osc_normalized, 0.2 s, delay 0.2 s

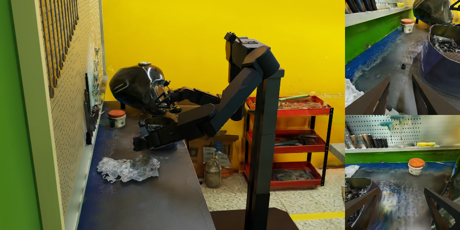R 443 -215 160, 94 3 -35, 2 -100 -3, 99. L 554 108 68, 35 -85 -39, -92 -38 0, 44. Camera 552 1791 824, -9 -94 -34, -100 10 0

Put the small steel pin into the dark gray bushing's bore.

[0.000, 0.000, 0.000, 0.000, 0.000, 0.000, -0.98, -0.002, -0.003, -0.004, 0.000, 0.000, 0.000, 0.10]
